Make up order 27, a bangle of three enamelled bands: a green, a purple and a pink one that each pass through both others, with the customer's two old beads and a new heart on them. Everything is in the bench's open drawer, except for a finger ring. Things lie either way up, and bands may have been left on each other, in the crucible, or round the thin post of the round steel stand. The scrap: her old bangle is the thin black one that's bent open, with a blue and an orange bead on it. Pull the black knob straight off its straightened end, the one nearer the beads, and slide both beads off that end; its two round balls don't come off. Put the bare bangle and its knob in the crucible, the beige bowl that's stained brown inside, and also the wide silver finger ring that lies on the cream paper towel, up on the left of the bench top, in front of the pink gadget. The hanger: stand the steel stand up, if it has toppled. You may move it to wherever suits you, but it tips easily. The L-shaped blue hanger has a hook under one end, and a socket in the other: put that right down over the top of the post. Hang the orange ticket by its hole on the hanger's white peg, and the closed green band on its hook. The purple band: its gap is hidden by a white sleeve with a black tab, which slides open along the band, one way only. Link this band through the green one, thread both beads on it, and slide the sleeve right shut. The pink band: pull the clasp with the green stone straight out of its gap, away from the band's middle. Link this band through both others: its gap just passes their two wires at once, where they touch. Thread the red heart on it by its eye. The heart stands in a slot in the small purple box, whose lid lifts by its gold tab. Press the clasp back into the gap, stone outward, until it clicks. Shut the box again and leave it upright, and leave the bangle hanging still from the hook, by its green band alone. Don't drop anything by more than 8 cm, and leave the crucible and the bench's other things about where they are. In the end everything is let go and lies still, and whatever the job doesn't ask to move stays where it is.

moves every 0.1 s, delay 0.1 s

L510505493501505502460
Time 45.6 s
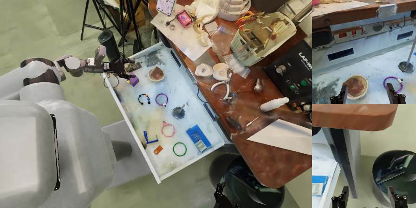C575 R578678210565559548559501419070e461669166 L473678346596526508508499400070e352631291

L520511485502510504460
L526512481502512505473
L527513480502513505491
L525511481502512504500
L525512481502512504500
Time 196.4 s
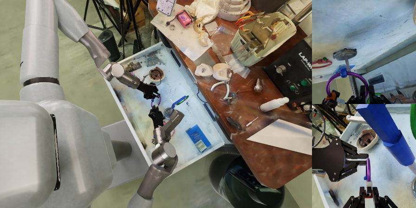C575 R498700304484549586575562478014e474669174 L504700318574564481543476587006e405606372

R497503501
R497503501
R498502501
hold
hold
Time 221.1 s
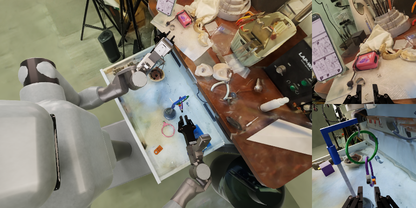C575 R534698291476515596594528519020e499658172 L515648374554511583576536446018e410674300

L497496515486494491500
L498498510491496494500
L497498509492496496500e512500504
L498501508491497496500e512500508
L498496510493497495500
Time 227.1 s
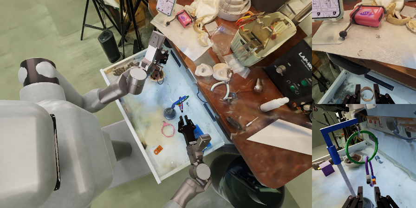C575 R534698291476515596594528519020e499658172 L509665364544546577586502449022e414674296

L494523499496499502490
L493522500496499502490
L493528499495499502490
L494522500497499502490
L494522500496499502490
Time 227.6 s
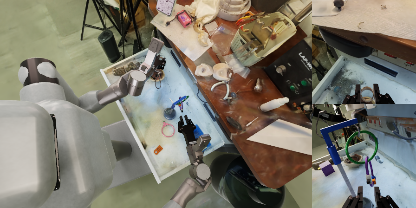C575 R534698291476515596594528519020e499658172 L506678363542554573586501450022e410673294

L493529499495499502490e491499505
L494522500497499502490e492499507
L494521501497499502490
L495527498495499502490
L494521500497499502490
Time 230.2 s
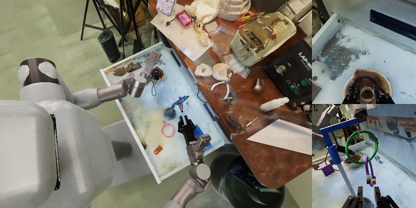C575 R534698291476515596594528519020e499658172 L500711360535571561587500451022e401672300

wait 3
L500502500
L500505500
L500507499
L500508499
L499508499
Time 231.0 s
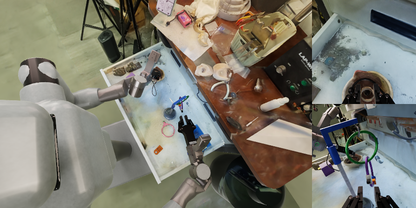C575 R534698291476515596594528519020e499658172 L500712360535571562587499451022e401672300

L499508499
L499508499
L500508499
L499508499
L499507498e497499506
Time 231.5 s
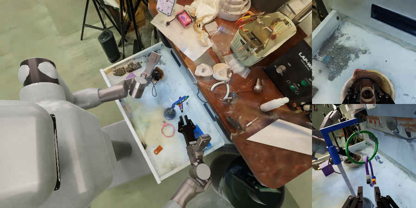C575 R534698291476515596594528519020e499658172 L500715361535571562587499451022e401672301

L499508499e497499507
L500508499
L500505499
L500502499
hold
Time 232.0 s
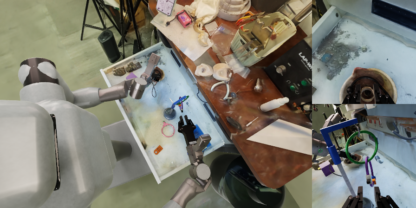C575 R534698291476515596594528519020e499658172 L500718360535571562587500451022e400672302

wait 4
L500501499500500500514
L500501499500500500508
L500501499500500500505
hold
hold
hold
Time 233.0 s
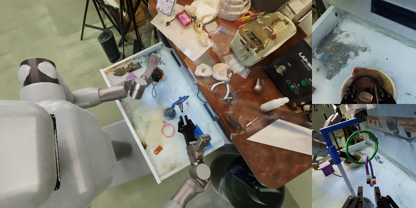C575 R534698291476515596594528519020e499658172 L500718360535571561587499451030e400672302

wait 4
L500487500
L500474500
L488473496501502498500
L476479492502504497500
L473488491502504499500
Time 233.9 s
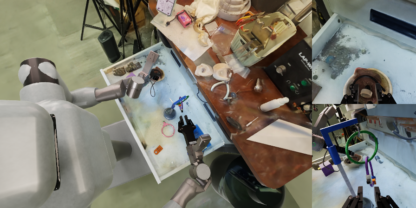C575 R534698291476515596594528519020e499658172 L497710359537570561586498449030e396671302

L472493489503505499500
L469496487503506498500
L466500486502506499500
L466500486503506499500e456469499
L465499486503506499500e457464499
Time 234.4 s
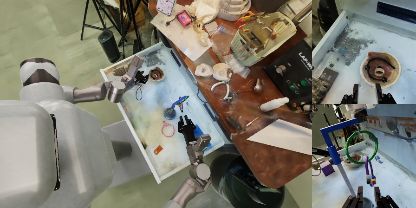C575 R534698291476515596594528519020e499658172 L483706353546565561581498441030e375660302

L465500486502505500500
L466500487502505500500
L465501485502506499500
L466501486502506499500
L470511488502505500500
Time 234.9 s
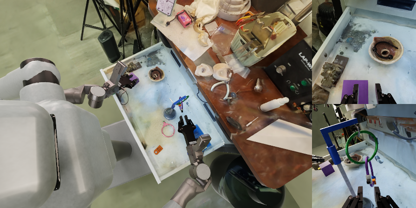C575 R534698291476515596594528519020e499658172 L469705346553560560575498434030e358642303

L476518492502504500500
L480521493501503501500
L485516494
L491510496500501501500
L495509498500501500500
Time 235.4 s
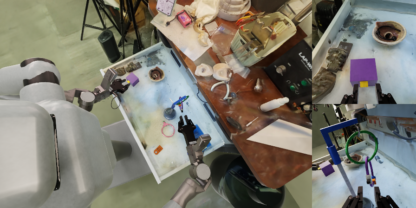C575 R534698291476515596594528519020e499658172 L457712342558558558571499430030e352632304

L496509499
L496509499501501500500
L498507499
L499507499
L499506499
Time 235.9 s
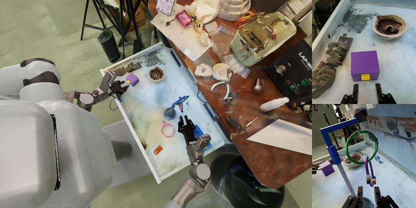C575 R534698291476515596594528519020e499658172 L455716341558557557570500429030e352632304

L499506500
L499506500
L500503500
hold
hold
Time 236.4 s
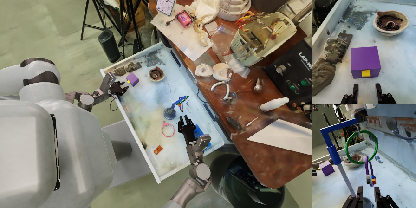C575 R534698291476515596594528519020e499658172 L455719341558557557570500429030e353633304

hold
L501500500500501500470
L500500500500501500470
L499500501500500500483
hold
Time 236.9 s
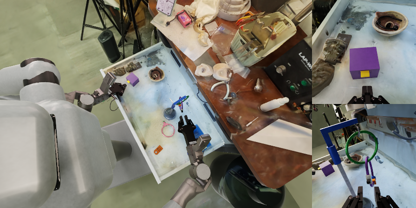C575 R534698291476515596594528519020e499658172 L455719340559557557570499428000e353633304

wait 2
L505504505500498500500
L509507510500495500500
L512506512501496500500
L513504511
L509493508
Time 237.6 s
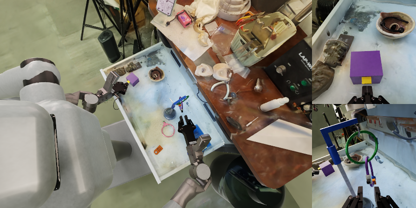C575 R534698291476515596594528519020e499658172 L458721344556557560573500432000e355638303

L505483505
L505479505
L506479506
L508479508
L509480509
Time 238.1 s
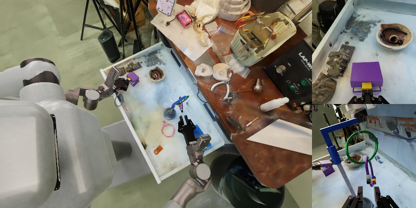C575 R534698291476515596594528519020e499658172 L461713347556558560573500432000e355637305

L510483511
L512484512
L514486514
L516488515
L510493510
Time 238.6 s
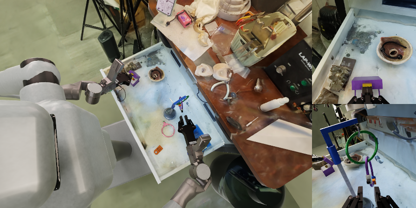C575 R534698291476515596594528519020e499658172 L466707352556558560573500432000e356638307

L509495509
L510497509
L511497511
L507498507
L505500505
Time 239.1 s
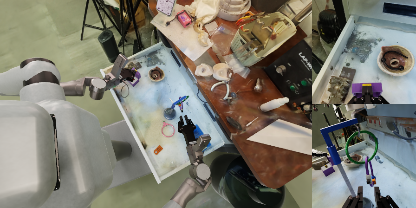C575 R534698291476515596594528519020e499658172 L470705357556557560573500432000e358642309

L505501504
L505501505
L505501505
L505501505
L505501505
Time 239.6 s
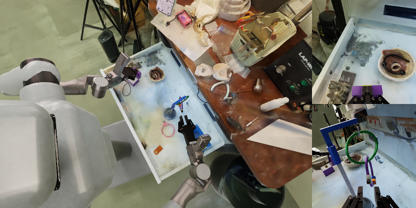C575 R534698291476515596594528519020e499658172 L472706359556557560573500432000e360644310

L504501504
L502500502
hold
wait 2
R505500489498502498500 L495492489500501500500
R509501477496503496500 L490484479500502501500
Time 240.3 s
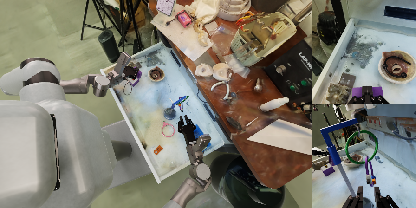C575 R534698291477516596594528518020e499657171 L473705360556557560573500432000e361645311

R513503468494504494500 L500492471499507504500
R513503466493504494500 L512502468498511507500
R511502470494503495500 L516504472499511506500
R512502470494503495500 L519503472500511505500
R513502467493504494500 L520506470499512506500
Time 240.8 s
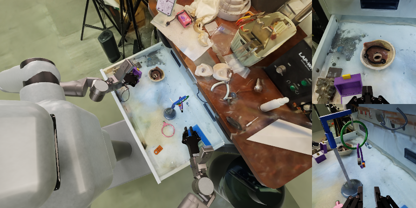C575 R541699276485527595597520510020e498652159 L475704347558563551562506422000e360644313

R512502468493504495500 L520505472499511505500
R511502469494504495500e491490480 L519503474499511505500
R512502468493504494500e490490480 L518504472500512506500
R512503469494504495500 L517504474500511505500
R512502469494504495500 L517504475499512505500
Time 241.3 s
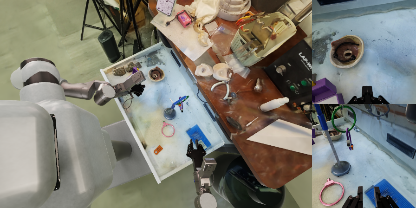C575 R547700260495539592599511501020e495646148 L484707333560570538544511411000e367650318

R512503467493504495500 L516504474500513506500
R511501470494503495500 L514503477500511506500e517514502
R511502472494503495500 L514504473500512507500e520516503
R510502473495503495500 L516504470500515508500
R506501484497502497500 L516504468500517508500
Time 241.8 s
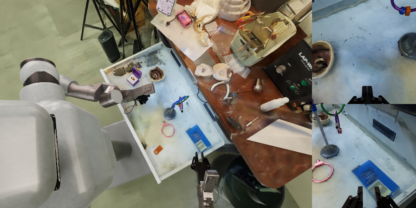C575 R554701245504549587600502494020e493639140 L491710320557578525521515403000e376657321

R501501495 L514502470500517508500
L513503471501517509500
L513502472501516509500
L514502471501516509500
L514501475503519508500e568489555
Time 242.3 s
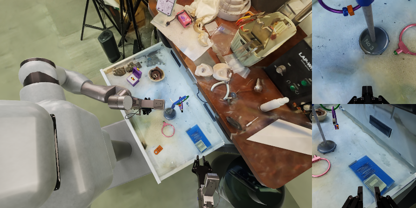C575 R554701243506550586600500493020e492637139 L496713304547588507490513401000e394663330

L515501476503519508500e569484545
L516501478504518508500
L516501476503517507500
L515502475502517508500
L514503475502517508500e569469512
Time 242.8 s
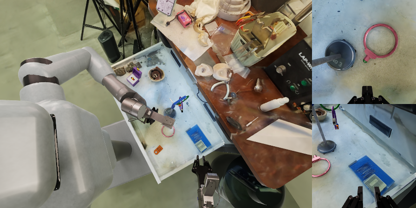C575 R554701243506550586600500493020e492637139 L501715289531595496457510410000e425656348

L515502478503516507500e565467506
L512500489503511504500
L510500490502509503500
L506502487501509504500e533478497
L506501487501509504500e533477495
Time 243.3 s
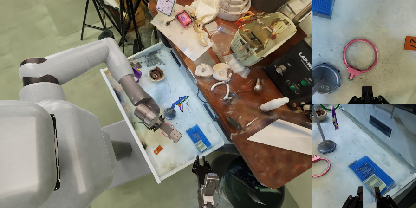C575 R554701243506550586600500493020e492637139 L505716279518598491438505422000e449645350

L507501492502507503500
L505501495501504502500
L503501495501503502500
L502502495501504502500e518482497
L502501494501504501500e519480497
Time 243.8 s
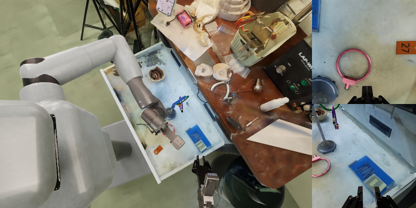C575 R554701243506550586600500493020e492637139 L507717275512599490430501428000e460637348

L504501497501504501500
L503501495501504502500
L503501496501503502500e515485494
L501501497e511485497
L502500502
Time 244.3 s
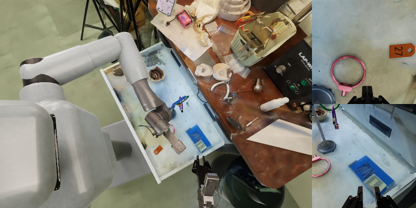C575 R554701243506550586600500493020e492637139 L508717272508599490426499432000e467631345

hold
hold
hold
L501503499500500500514
L502505498500500500514
L501505498501500500511e510488495
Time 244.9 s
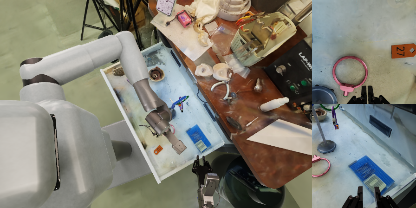C575 R554701243506550586600500493020e492637139 L509718272508599491426500433006e468629345

L500506498e513483494
L503505500
L503505500
L502505498e510487493
L502506498e513484491
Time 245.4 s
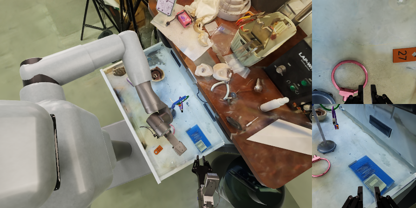C575 R554701243506550586600500493020e492637139 L510720271508599491426500433013e471626343

L503505501
L503505500502500500500
L502506498e509491491
L501506498e510488491
L502505502
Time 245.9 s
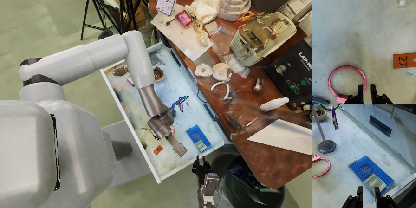C575 R554701243506550586600500493020e492637139 L510723269507599492426500432013e476621339

L502506501
L501506500
L499506499e505495494
L499507500e505494494
L501505502
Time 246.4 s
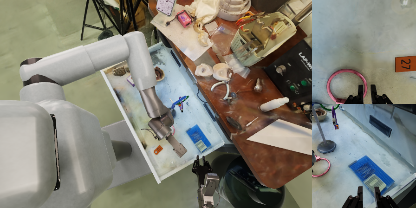C575 R554701243506550586600500493020e492637139 L511726269507599492426500432013e478619337

L501505501
L500505500
L499507500
L499507500
L500500500
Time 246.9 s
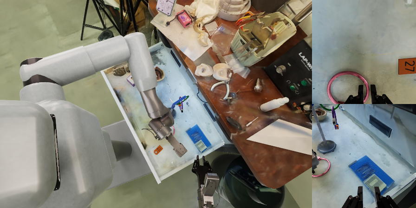C575 R554701243506550586600500493020e492637139 L511728270508599492426501433012e479619336

L500500500
L500499500
L500498500
hold
L500500500500500500486
L500501500500500500486
L500501500500500500494
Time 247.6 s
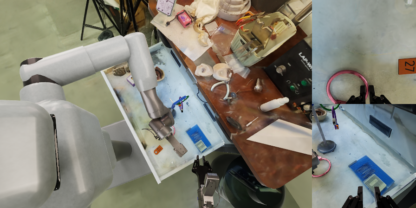C575 R554701243506550586600500493020e492637139 L511727270508599492426501432006e479618336

L500501500500500500494
L500501500500500500494
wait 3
L499485500
L499470501500499500494
L502468504496492498494
L503475508494486497494
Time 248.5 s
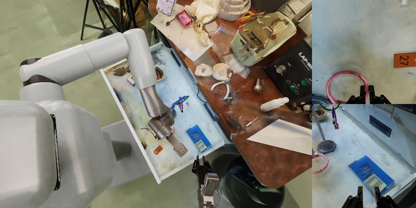C575 R554701243506550586600500493020e492637139 L511721270508599492428500430006e478616338

L500482511493483498494
L500484509493482497494
L500486510493482497494
L498486509493483498494
L498486509493483498494
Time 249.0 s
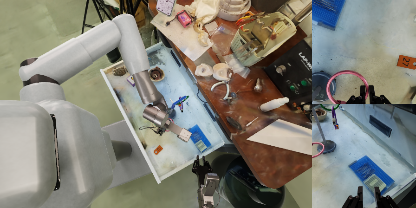C575 R554701243506550586600500493020e492637139 L511713275516597484453493412006e469614350

L499486509493483498494
L498486509493483498494
L498486509493482498494e475508518
L498486509492482498494e474510517
L498486509492482498494
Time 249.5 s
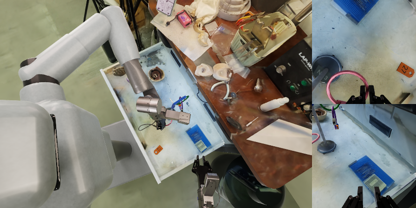C575 R554701243506550586600500493020e492637139 L511707280525595480480485403006e460615358

L498486510493483499494
L498486509493483499494
R493498511502501504500 L500488512493482498494e473510511
R485496522504503507500 L500489513493482498494e471512510
R478495530505503509500 L500492513493485498494
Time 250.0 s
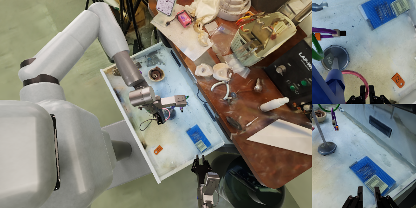C575 R553701245506549587600503491020e492638139 L510700286536590477514471405006e446618365

R476495531505502510500 L501494513494487498494
R478495530506502509500 L502495513496488499494
R478496530506503509500 L503496514496489499494
R476497531505503510500 L504496516495488498494e479506505
R476496531505502510500 L503497518495488499494e478507504
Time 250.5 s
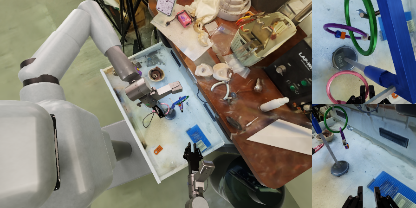C575 R543698259504542590597521486020e490643142 L512697294544587479534462414006e437619368

R477496531506502510500e490520513 L503498517495488499494
R477498531506503510500e488522515 L505499519495488499494
R478497530506503510500 L505499519495488499494
R478499530505503510500 L506499521496487498494
R478500531505503510500 L505499521496488498494e482505501
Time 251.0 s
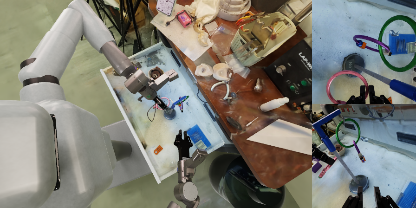C575 R532697274503535594591539483020e485652148 L514697303550584481551454428006e427620370

R476501531506502510500 L504499520496488499494e482506500
R477503531506503510500 L505499520495488499494
R478506530505503510500 L505499520495488499494
R478505529505503510500 L506499521496488499494
R479506529505503510500e482518523 L506499520496488498494
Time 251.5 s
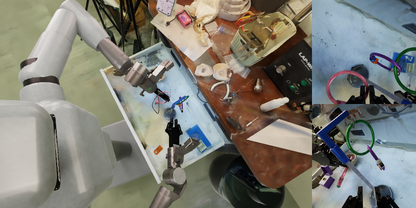C575 R522698289503527596582555482020e480661157 L516697313556582486564447444006e420621370

R477508530505503510500e480518526 L506499521495487498494e486506499
R479508529505503510500 L505499521495488499494e486508498
R480507528505503509500 L504500520496488499494
R482507526504503509500 L504500518496489499494
R483506522504502508500 L504499514497491499494
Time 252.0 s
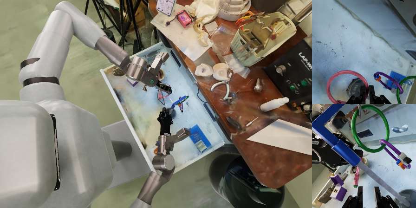C575 R512702303504520598571569483020e473668168 L518697323560580492572442463006e415623370

R487505518503502506500 L504498513498493499494
R491504511502501504500 L503499508498496499494e492509497
R492503509502501503500 L502499508499496499494e492511496
R493503509502501503500 L501500505498496500494
R492502509501501503500 L501499504498496500494
